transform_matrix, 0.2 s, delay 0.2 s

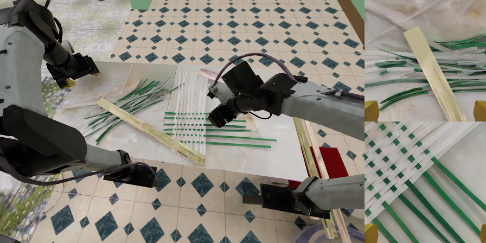R 256 -26 142, 31 36 -88, 80 -60 3, 76. L 262 472 266, 31 30 -90, 66 -75 -2, 70. Camera -55 36 619, 46 14 -88, 16 -98 -7
right matrix: 0.522 0.796 0.306 0.256 0.711 -0.604 0.359 -0.026 0.471 0.031 -0.882 0.142; gripper: 0.076
left matrix: 0.688 0.656 0.311 0.262 0.586 -0.755 0.295 0.472 0.428 -0.021 -0.904 0.266; gripper: 0.070

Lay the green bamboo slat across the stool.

right matrix: 0.480 0.826 0.296 0.248 0.731 -0.563 0.386 0.040 0.485 0.031 -0.874 0.145
left matrix: 0.738 0.570 0.360 0.276 0.510 -0.821 0.257 0.490 0.442 -0.006 -0.897 0.285
